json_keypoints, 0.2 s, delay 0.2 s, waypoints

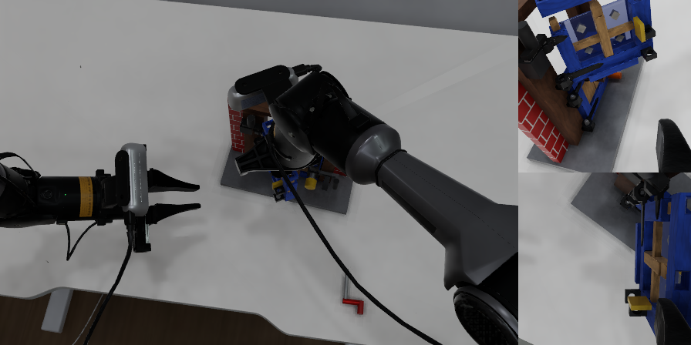R 324 -11 193, 19 9 -98, 49 -87 2, 15. L 268 116 149, 29 -86 -41, -95 -21 -22, 19. Camera 5 -17 886, 39 5 -92, 13 -99 0
{"right": {"points": [301.4, -21.7, 310.7, 315.2, 4.2, 193.0, 332.5, -26.4, 193.6]}, "left": {"points": [233.6, 220.1, 198.8, 249.3, 112.1, 145.1, 286.6, 120.4, 153.6]}}

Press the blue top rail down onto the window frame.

{"right": {"points": [300.3, -20.2, 306.6, 318.8, -2.5, 189.0, 328.9, -19.7, 189.7]}, "left": {"points": [234.5, 220.5, 198.5, 248.6, 112.2, 144.8, 287.3, 120.4, 153.7]}}
